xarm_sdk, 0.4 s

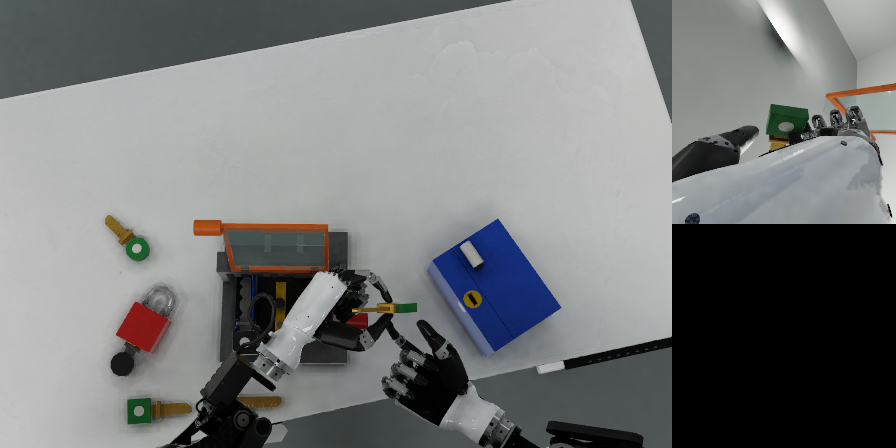R 293 -108 188, 85 17 49, 30 60 -74, 52, tips -18 110 203, -17 183 218, -32 110 174, -53 115 167, -72 125 156. L 320 -92 202, -27 -96 4, 95 -26 20, 11, tips 30 118 189, 33 166 199, 39 126 148, 60 131 142, 81 134 135. Camera 170 16 1276, 25 -6 -97, -24 -97 0
right.set_servo_cartesian([292.9, -107.6, 188.4, -56.4, 27.5, -61.7])
right.set_gripper_position(496)
right.move_thumb(-17.9, 109.7, 203.4)
right.move_index(-17.0, 182.6, 218.1)
right.move_middle(-31.6, 109.6, 174.0)
right.move_ring(-52.8, 115.0, 166.8)
right.move_little(-72.0, 124.9, 156.4)
left.set_servo_cartesian([319.7, -91.6, 202.1, 78.6, 78.3, -26.8])
left.set_gripper_position(106)
left.move_thumb(30.0, 118.0, 189.1)
left.move_index(32.8, 166.3, 198.7)
left.move_middle(38.6, 125.9, 148.2)
left.move_ring(60.3, 130.7, 141.9)
left.move_little(81.5, 134.4, 135.2)

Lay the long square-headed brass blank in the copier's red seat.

right.set_servo_cartesian([311.8, -103.7, 200.0, -55.1, 27.3, -61.1])
right.set_gripper_position(555)
right.move_thumb(-18.0, 110.3, 203.1)
right.move_index(-17.0, 182.3, 218.2)
left.set_servo_cartesian([319.7, -91.6, 202.2, 78.6, 78.3, -26.8])
left.set_gripper_position(0)
